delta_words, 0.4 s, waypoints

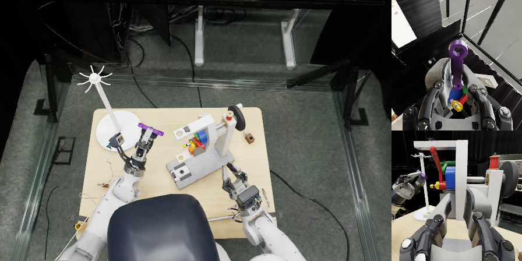R 126 967 347, -48 -45 75, 84 -1 54, 18. L -138 945 471, 37 -65 67, -11 -74 -66, 14. Camera 1255, 2 90 44, 100 -2 0

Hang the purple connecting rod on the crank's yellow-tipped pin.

R right 14 down 11 near 4 tipnear 3 ccw 1 tipright 2 open 1 L right 30 down 28 near 24 tipaway 9 tipleft 27 close 14
